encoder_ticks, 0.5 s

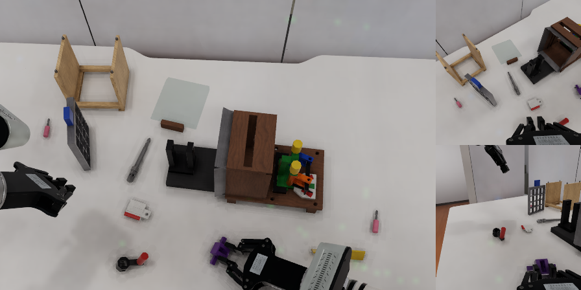R joints 12 118 -130 -44 -39 -41 44, 281 40 19, 39 84 -39, 91 -42 1, 19. L joints -8 -53 114 113 -77 -47 4, 326 275 178, 39 -28 -88, -59 -81 -1, 11. Camera 94 51 776, 46 2 -89, 4 -100 0
2180,3396,574,1550,1603,1580,2548,19,1961,1447,3341,3339,1174,1514,2098,11

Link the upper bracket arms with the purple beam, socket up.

2212,3160,425,1202,1550,1792,2826,6,1813,1389,3435,3346,1306,1407,2070,47
